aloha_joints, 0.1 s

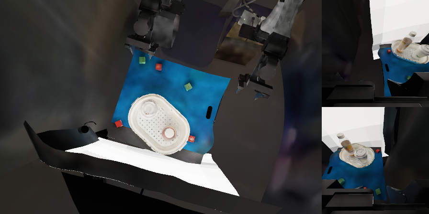R joints 1 72 68 -37 -1 0, 341 -241 205, 76 3 -65, 3 -100 -1, 73. L joints -3 74 70 -36 -1 -1, 356 236 217, 78 -2 -63, -3 -100 0, 74. Camera 660 -36 1505, -10 -4 -99, -34 94 0
[-0.047, 1.285, 1.229, -0.621, -0.012, -0.015, 1.00, 0.022, 1.252, 1.179, -0.642, -0.014, -0.001, 0.99]

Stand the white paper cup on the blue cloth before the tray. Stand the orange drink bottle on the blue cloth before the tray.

[-0.116, 1.389, 1.163, -0.439, 0.006, 0.005, 1.00, 0.066, 1.248, 1.042, -0.449, 0.011, 0.020, 0.99]
